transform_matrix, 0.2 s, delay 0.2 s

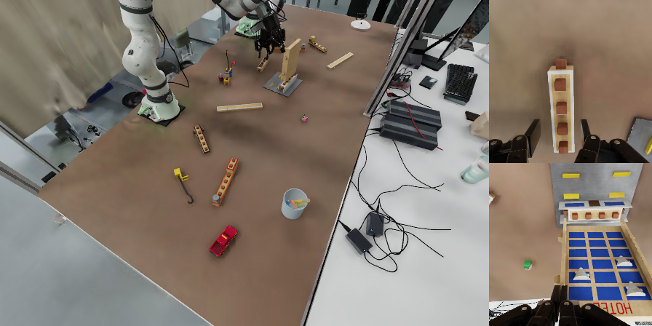R 463 -48 251, 59 -4 -81, 9 100 2, 5. L 267 140 66, 1 -17 -99, 100 10 0, 50. Camera 850 -1135 850, -29 50 -82, 87 49 -1
right matrix: -0.804 0.092 0.587 0.463 0.085 0.996 -0.041 -0.048 -0.589 0.017 -0.808 0.251; gripper: 0.005
left matrix: -0.096 0.995 0.014 0.267 0.981 0.097 -0.169 0.140 -0.169 -0.002 -0.986 0.066; gripper: 0.050

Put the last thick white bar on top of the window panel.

right matrix: -0.808 0.066 0.586 0.463 0.056 0.998 -0.035 -0.038 -0.587 0.004 -0.810 0.237; gripper: 0.000
left matrix: -0.099 0.995 0.015 0.267 0.981 0.100 -0.168 0.140 -0.169 -0.002 -0.986 0.066
